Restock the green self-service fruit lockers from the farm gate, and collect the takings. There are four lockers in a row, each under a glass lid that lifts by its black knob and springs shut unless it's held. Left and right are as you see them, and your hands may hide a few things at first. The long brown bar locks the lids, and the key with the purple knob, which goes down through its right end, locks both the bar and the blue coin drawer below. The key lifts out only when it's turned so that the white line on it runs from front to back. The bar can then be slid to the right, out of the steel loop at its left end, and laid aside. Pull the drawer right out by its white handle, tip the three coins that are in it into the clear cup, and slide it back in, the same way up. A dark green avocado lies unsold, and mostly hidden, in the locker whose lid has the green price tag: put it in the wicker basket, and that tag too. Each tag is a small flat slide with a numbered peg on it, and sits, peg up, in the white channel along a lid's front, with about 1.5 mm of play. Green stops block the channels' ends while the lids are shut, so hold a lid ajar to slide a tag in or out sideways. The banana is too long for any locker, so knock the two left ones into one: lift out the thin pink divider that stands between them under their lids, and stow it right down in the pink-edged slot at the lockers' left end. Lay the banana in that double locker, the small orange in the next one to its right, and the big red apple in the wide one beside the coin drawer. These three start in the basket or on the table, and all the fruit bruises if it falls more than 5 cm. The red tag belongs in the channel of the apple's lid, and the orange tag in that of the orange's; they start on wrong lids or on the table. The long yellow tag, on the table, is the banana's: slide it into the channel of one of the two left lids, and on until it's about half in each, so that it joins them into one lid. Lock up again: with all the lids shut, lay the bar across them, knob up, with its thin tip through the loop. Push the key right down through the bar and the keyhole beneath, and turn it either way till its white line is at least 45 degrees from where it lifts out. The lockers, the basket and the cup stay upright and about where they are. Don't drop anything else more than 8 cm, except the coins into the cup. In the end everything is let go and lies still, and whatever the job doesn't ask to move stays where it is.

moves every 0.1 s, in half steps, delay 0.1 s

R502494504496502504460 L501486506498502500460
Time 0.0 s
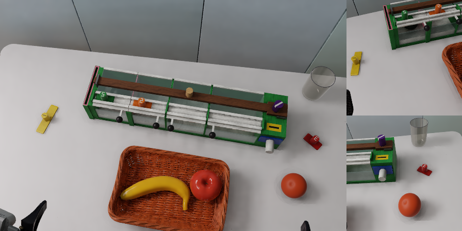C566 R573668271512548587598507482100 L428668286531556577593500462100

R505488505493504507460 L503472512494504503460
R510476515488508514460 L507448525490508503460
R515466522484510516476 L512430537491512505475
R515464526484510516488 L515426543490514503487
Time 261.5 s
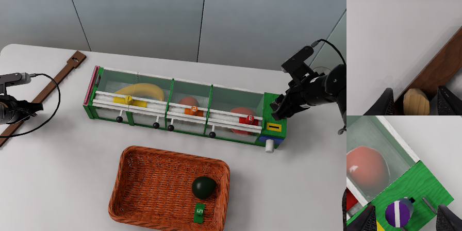C566 R566698351474591532577500564050 L391730356494593536598499519032

R500520504
R500512504
R498512502
R498514502
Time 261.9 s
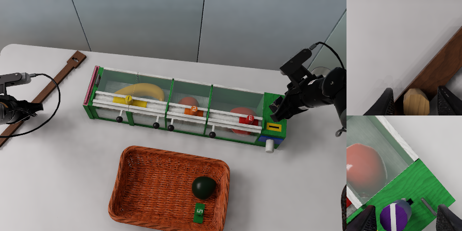C566 R566701352475591532577499564050 L391730356494593536598499519032

R496516502
R496512502
R496506502
R496502502
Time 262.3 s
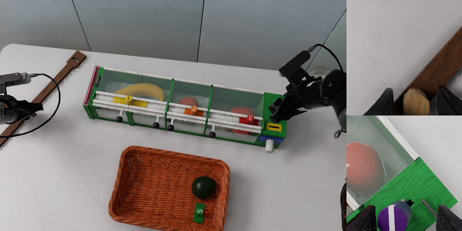C566 R566703352475591532577499564050 L391730356494593536598499519032

R496500502
R496500502
hold
hold
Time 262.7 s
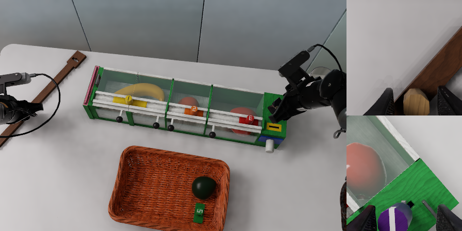C566 R566704352474591531577500564050 L391730356494593536598499519032

hold
hold
R500498502502500502460 L500500500498500500476
R500498502502500502460 L500500500498500500476
R502500500500500500474 L500500500498500500487
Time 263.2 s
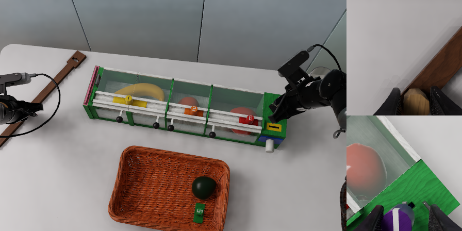C566 R566704352474591532577500564022 L391730356494593536598499519018

R504500500500502500490 L498500500500498500491
R502500500500502500490 L498500500500500500491
R502500500500502500490 L498500500500500500491
R502494498 L500486500
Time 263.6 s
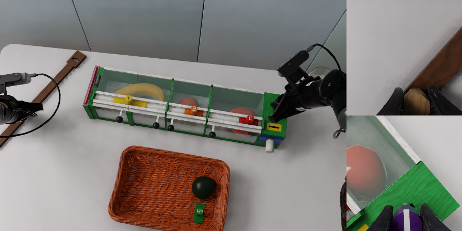C566 R566704352474591532577500564022 L391730356494593536598499519018

R502488498 L500472500
R502476498 L514448500
R504464496 L527426503500504500490
R504460496 L529424509
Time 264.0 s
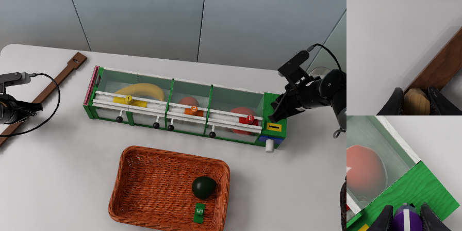C566 R566703352474591531577500564022 L393726355494594534598500517018

R501460494500508498490 L539424509504506500490
R503466492500514498490 L549426506504506500490
R501468492500518498490 L559424503504508500490
R499474492502512498490 L543440505506504499490
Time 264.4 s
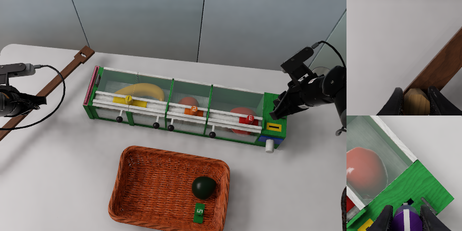C566 R566699352475591533580500560022 L399716355495594534599500514018

R497480488502516500490 L543440505506504499490
R498484484500522500490 L547436505504506500490
R498484486502528500490 L557428503504508500490
R499484490502524498490 L545438505506506499490
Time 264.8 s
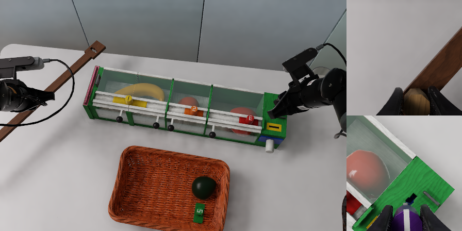C566 R566697349479592535587501549022 L408707354497594534600499509018

R499484490502524498490 L547440505506506499490
R499486488502526498490 L551436502504506500490
R498484486504530500490 L559428503504508502490
R501486490504524500490 L545440505504506500490
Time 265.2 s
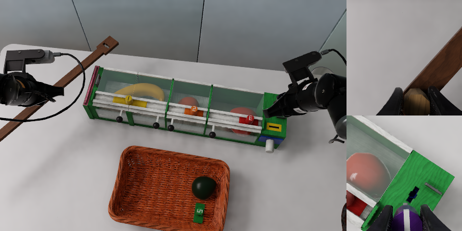C566 R565696347485592537593501536022 L417698354499594534600500504018

R501484492504524500490 L551450504506508499490
R501484490504526498490 L563456505504512500490
R499484488504532498490 L577454505504516500490
R498482486504534500490 L583462506506518499490
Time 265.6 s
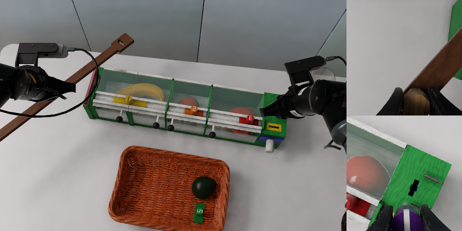C566 R565695346490592538597501524022 L425693354501594534600500499018

R501482488504534500490 L586474508506520499490
R501482488504532500490 L588484508504522500490
R501484492504524500490 L565490508502516500490
R501486490504522500490 L567492508502516500490
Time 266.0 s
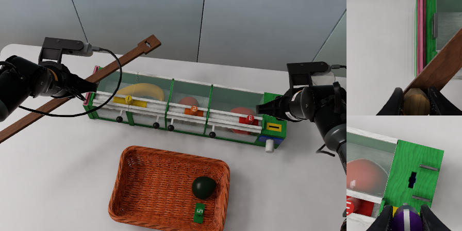C566 R565694343498592540600501503022 L441690354505593535599500485018

R501486488502524498490 L574492509504518500490
R500484486502526498490 L586492510504522498490
R503486488502522498490 L569492508504518498490
R503488490502516498490 L569492508502518498490
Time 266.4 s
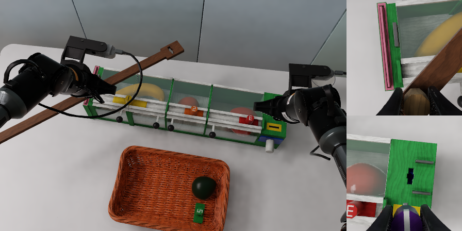C566 R564693342503591541600501491022 L451690355508593535597500476018

R503490490502512498490 L575492507502520500490
R503490490500512498490 L590492508502524498490
R503490492500508498490 L573492505502520498490
R503490494 L573492505502520498490
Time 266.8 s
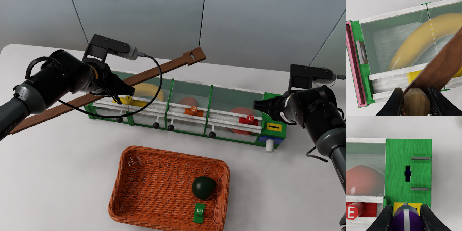C566 R564693341506591540599501483022 L464690356512593533593501464018

R504490496 L579490505502520498490
R504488496 L591490505502524498490
R504488498 L573490503504520498490
R502492498 L573492503502520498490
